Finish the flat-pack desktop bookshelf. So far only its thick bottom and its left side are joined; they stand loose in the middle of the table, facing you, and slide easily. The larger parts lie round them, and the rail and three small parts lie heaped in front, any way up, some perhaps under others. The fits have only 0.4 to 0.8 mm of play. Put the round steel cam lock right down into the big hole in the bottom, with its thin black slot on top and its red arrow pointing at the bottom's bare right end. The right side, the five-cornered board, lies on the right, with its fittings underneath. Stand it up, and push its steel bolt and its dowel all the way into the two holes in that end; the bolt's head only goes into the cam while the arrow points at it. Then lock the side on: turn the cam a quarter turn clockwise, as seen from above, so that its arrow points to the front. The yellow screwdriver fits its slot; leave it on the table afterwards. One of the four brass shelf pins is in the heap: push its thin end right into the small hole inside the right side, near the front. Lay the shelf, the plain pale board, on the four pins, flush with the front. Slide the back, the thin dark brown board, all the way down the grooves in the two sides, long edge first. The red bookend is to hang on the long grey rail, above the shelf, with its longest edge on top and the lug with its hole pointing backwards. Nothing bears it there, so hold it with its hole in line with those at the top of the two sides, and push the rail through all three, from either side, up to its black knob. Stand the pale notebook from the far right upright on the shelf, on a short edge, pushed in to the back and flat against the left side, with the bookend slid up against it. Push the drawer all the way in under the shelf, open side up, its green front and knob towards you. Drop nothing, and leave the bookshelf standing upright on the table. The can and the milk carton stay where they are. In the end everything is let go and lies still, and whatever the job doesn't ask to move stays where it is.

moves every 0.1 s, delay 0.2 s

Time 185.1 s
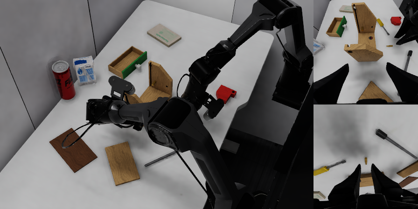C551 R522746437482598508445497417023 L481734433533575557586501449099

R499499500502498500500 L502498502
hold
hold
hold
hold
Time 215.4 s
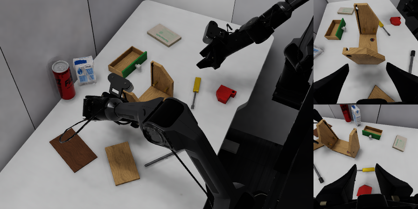C551 R535721477432571518526501597045 L479734435535575556585500448099

L491505470491479502500
L491508472492478503500
L491509473492478503500
L491511473492478502500
L491512473492478502500
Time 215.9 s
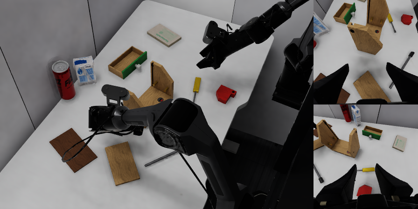C551 R535721477432571518526501597045 L476737423516582555597495478099

L492513473492478503500
L492513474492478503500
L492511476492480503500
L492509478493482503500
L493507481494485503500
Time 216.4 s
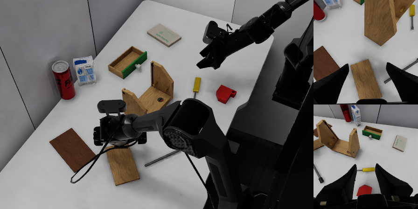C551 R535721477432571518526501597045 L474743414502587548600495506099

L495504487496491503500
L495502489497493503500
L496501489497494503500
L496501489497493503500
L496501488497493502500
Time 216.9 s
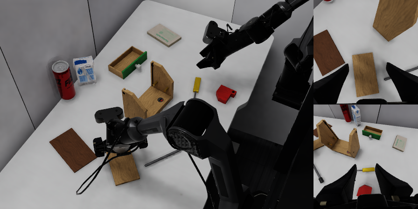C551 R535721477432571518526501597045 L473745409495590543598496521099

L496501489497493502500
L497502489496494503500
L497500491497496503500
L498499494498498503500
L498498497
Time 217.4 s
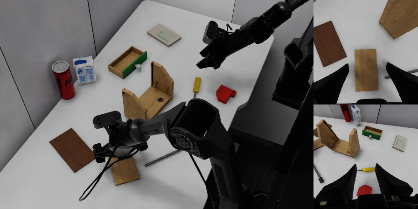C551 R535721477432571518526501597045 L472747405490592539595497531099

L499497498
L499497498
L499497498
L499498499
hold
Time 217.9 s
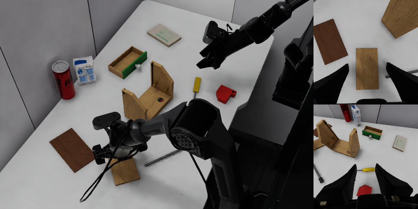C551 R535721477432571518526501597045 L471746405489592538595498532099

hold
hold
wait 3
L500508504500501500493
L499514507501501500493
L499517508
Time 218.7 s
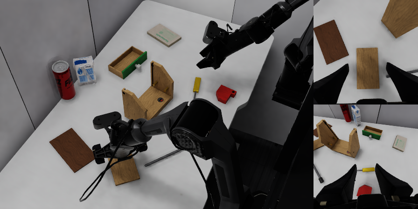C551 R535721477432571518526501597045 L471746405488592538595500531096

L500518508
L500516507
L499514506
L499513505
L498510504
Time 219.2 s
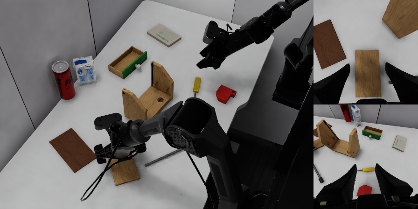C551 R535721477432571518526501597045 L471751407488592538595500530093

L498509505
L497509505
L497509506
L497507504
L498505503
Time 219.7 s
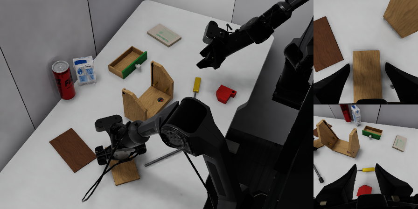C551 R535721477432571518526501597045 L471755408488592538595500530093

L498503503
L498503503
L499503503
L498503502
L499502502
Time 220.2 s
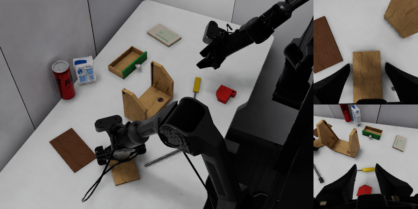C551 R535721477432571518526501597045 L471755409488592538595500530093

hold
hold
hold
hold
L500501500500500500469
L500500500500500500469
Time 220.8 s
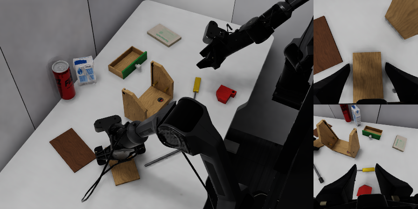C551 R535721477432571518526501597045 L470756409488591539595499531093

L500500500500500500484
L500500499500500500487
L500500500500500500487
L500500500500500500487
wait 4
L500491498
L501481497
L512467495503505499490
L523456494506511499490
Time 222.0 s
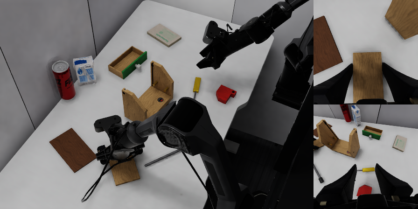C551 R535721477432571518526501597045 L471753409488591539595499531075

L537452497509517498490
L545453500511520497490
L548455507512521496490
L550457513512522497490
L545464518511520497490
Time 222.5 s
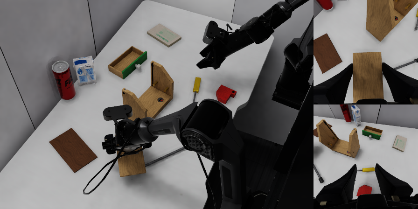C551 R535721477432571518526501597045 L484735410500585552600495508075

L543470522510519497490
L537476521508516497490
L534479524508515498490
L532480529509514498490
L531481531509514499490
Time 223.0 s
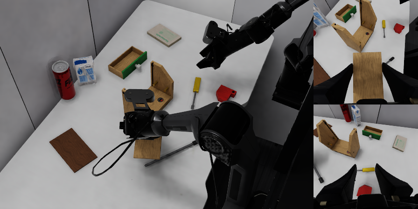C551 R535721477432571518526501597045 L498726417515579559599493486075

L529484534509514498490
L528489536509515498490
L527493537509515497490
L525496535508514497490
L521497531508513497490
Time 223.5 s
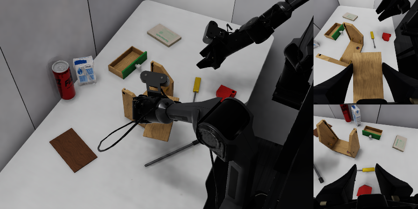C551 R535721477432571518526501597045 L509721433528571564593495464075

L517498526507512498490
L514498521506510498490
L511498514504508498490
L510498511504507498490
L509499510504508498490
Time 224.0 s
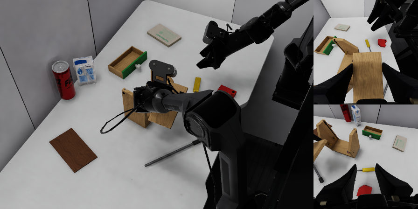C551 R535721477432571518526501597045 L513722443537566565588497453075

L508499509504508498490
L508498508504508497490
L508498508504507497490
L509498508504507498490
L509498507504507498490
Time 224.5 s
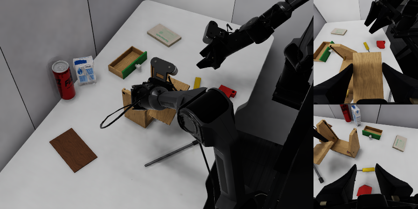C551 R535721477432571518526501597045 L515723446543563565584499446075

L507497505503505498490
L506496502502504498490
L505495500501502498490
L505495500501502498490
L505496500501502498490
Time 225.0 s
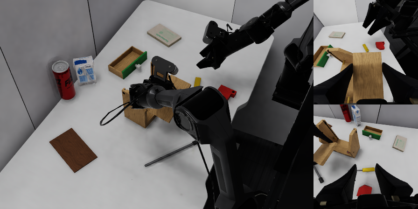C551 R535721477432571518526501597045 L516724448545562564582500442075

L505496500501502498490
L504497500
L503498500
hold
hold
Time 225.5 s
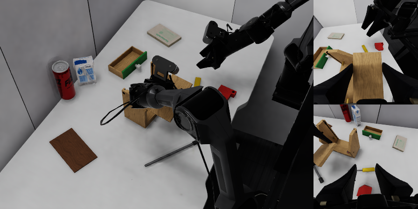C551 R535721477432571518526501597045 L517723448548560564581499441075

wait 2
L494500503
L488501507
L483502510
L481503509
L481504508
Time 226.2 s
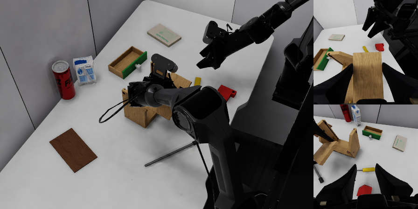C551 R535721477432571518526501597045 L515722451548559565580500440075

L482505508
L482505508
L481504508
L481505508
L481505507497498501490
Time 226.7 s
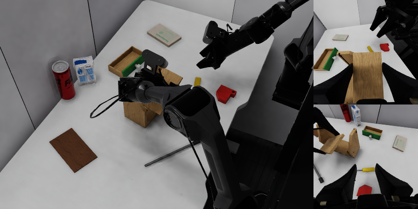C551 R535721477432571518526501597045 L508723456548559565580500440075

L484507507496499502490
L485508507495499502490
L487509506494499503490
L488510506493499504490
L493513503491499506490
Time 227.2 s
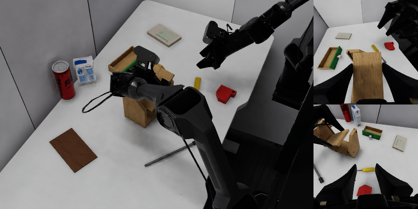C551 R535721477432571518526501597045 L502725460547561564581500441075

L496515501489499507490
L498516500488499509490
L496517501488498510490
L494517502488498511490
L493516502488497511490
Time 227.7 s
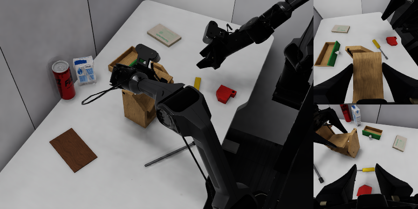C551 R535721477432571518526501597045 L502729461542573554580499440075

L494516502488497511490
L494515502489497510490
L494511502493498508490
L494509502495498507490
L494508502495498506490
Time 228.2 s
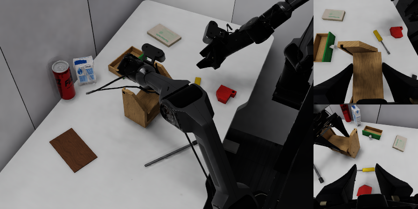C551 R535721477432571518526501597045 L502735461533585541580498440075

L494508502495498506490
L494508502495498507490
L495509501495498507490
L495508501495498507490
L494506501496498505490
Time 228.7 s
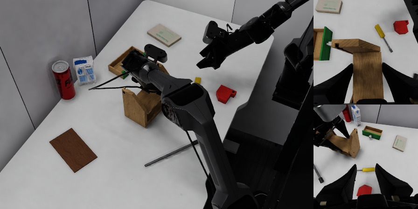C551 R535721477432571518526501597045 L502738462528589535580498440075

L494503502498499504490
L494502501
L495501500
L496501500
L496501500
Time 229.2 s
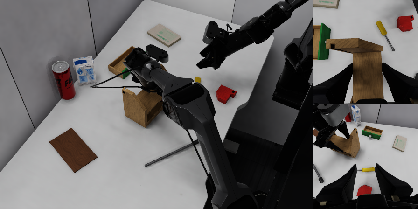C551 R535721477432571518526501597045 L501739462526591533580499441075

L496500501
L496500501
L497500500
L497500500
L498500499
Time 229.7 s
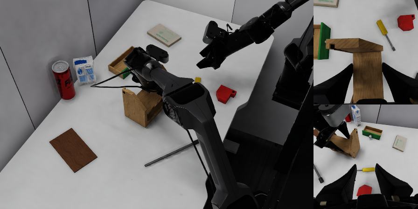C551 R535721477432571518526501597045 L501739462524591533580500441075

hold
hold
hold
L499501500
L499501501
hold
L500501502
L500501502
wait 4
L501500501500501500514
L501500501500501500513
L501500501500501500509
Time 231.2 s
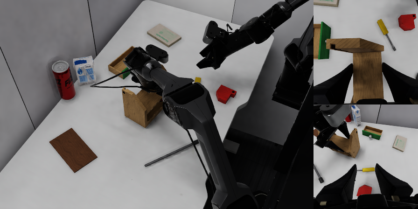C551 R535721477432571518526501597045 L500739463524591533581500441078

L502501500
L502501499
L502501499
L502501500
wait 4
L498488496500500500512
L495477491500499499512
L487463490502495501506
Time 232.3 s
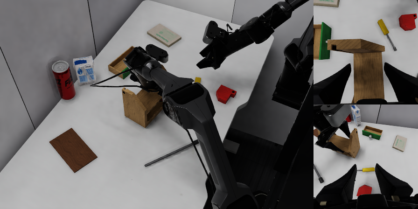C551 R535721477432571518526501597045 L500739463524592533580500441093

L478451490505490504500
L471447487507483506500
L468448483507479506500
L469456476506476505500
L471463472505475504500
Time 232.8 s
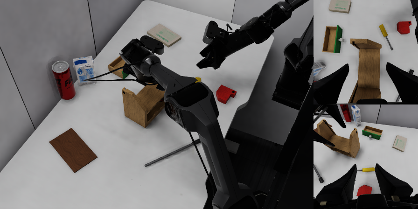C551 R535721477432571518526501597045 L493722457514590540589506454099

L474475466503475502500
L476483462502474501500
L478494459501475499500
L479500458500475499500
L484501471500482499500
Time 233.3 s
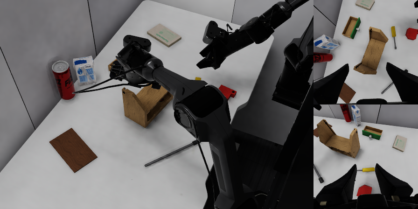C551 R535721477432571518526501597045 L485715443500590543599507486099

L483505473499483499500
L481509471499482499500
L483508474499484499500
L480511473499484499500
L476513472498483499500
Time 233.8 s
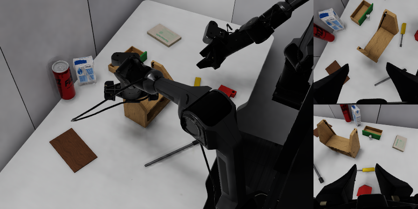C551 R535721477432571518526501597045 L480719432494592539600503506099

L478513475498484499500
L475514475498483499500
L472518475498483499500
L471520475498484499500
L469523476498484498500
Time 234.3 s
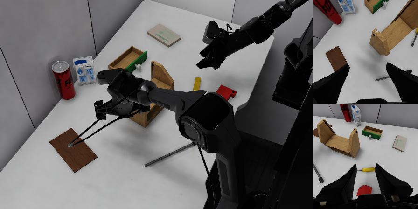C551 R535721477432571518526501597045 L472725423489593534596501527099

L467524476498484498500
L465523476499484499500
L462521477499484500500
L461519479499485501500
L462517480500486501500
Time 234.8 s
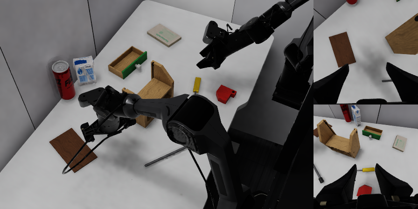C551 R535721477432571518526501597045 L461736413487595528589498546099

L472512486500490502500
L476509488500492502500
L478507490500493502500
L478507489500493502500
L480506490500494502500
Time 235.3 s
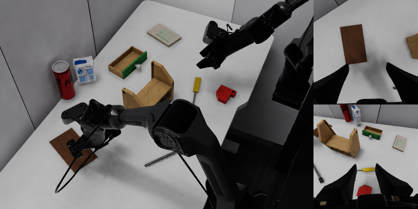C551 R535721477432571518526501597045 L451742407485596525582498557099

L482505491501495502500
L484503493501495502500
L486502493500496502500
L486502494500496502500
L487502494500496502500
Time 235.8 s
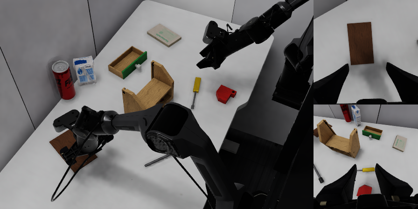C551 R535721477432571518526501597045 L446745404483596524579498562099

L487502494500496502500
L489500495501497502500
L491499496501497502500
L492498496500498502500
L493498498
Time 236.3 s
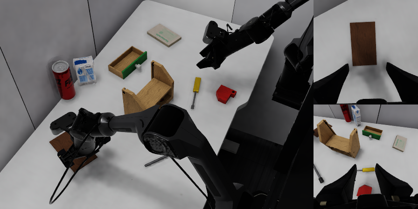C551 R535721477432571518526501597045 L444747403483596523577498564099

L493498498
L494498498
L495498498
L497499498
L498499499
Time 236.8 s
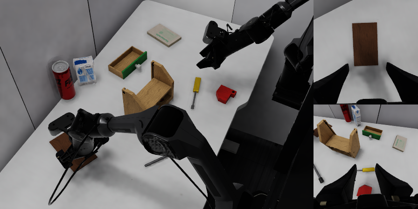C551 R535721477432571518526501597045 L443746403482595523577499564099

hold
hold
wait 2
L498508502
L497515504501501501500
L497518505
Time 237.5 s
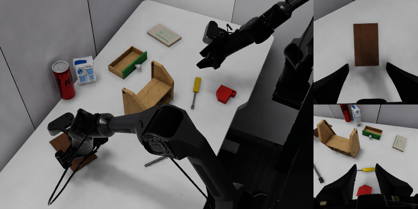C551 R535721477432571518526501597045 L442747403481595523576499565099

L498517505
L500515504
L500513504
L500511505
L500507505
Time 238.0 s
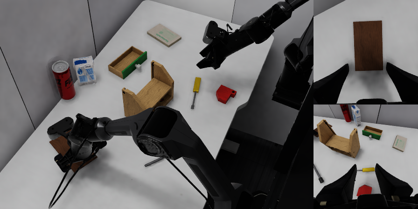C551 R535721477432571518526501597045 L441753403480595523576501565099

L500506506
L500506506
L501507507
L501505506
L502504506
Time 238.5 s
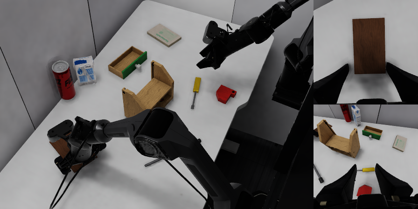C551 R535721477432571518526501597045 L440756403480595523576500565099

L503502506
L503502505
L503502505
L503502505
L503502504
L503502503
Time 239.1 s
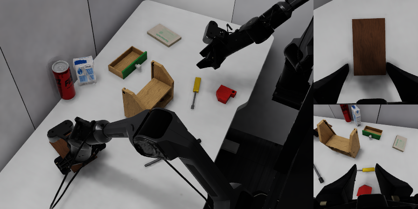C551 R535721477432571518526501597045 L440756404480595524576500565099

L502502501
L502502500
L501502500
L501501500
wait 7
L501501499499500499473
L501501499499500499473
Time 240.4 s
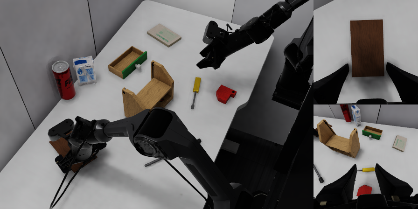C551 R535721477432571518526501597045 L440756405480595524577500564099

L501501498499500499486
L501501497499499499487
L500501498499499499487
L500501498500499500487
L500500498
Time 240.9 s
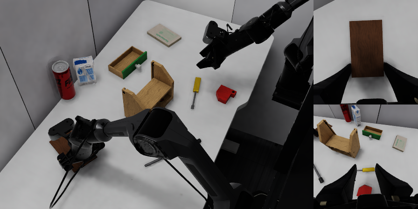C551 R535721477432571518526501597045 L440756406480595524577500564085

L500501498
L501501498
L501501498
L501501498
L501501498
L501501499
L502501499
L502501499
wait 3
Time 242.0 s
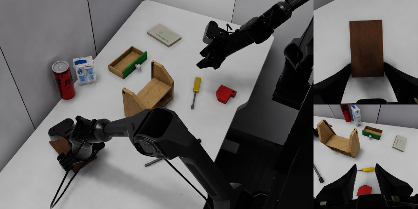C551 R535721477432571518526501597045 L440756405480595524576500565085

L500496500
L499491499
L499492500
L498492501
L498492501
L498492501
L498492501
L498492501
L498493502
L497493502
L496494502
L495495502
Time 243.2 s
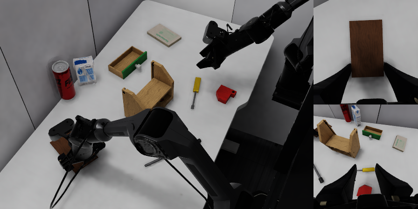C551 R535721477432571518526501597045 L441756405481595524576499564085

L495495502501499503490
L496496502501499503490
L496496501
L497498501
L498499501
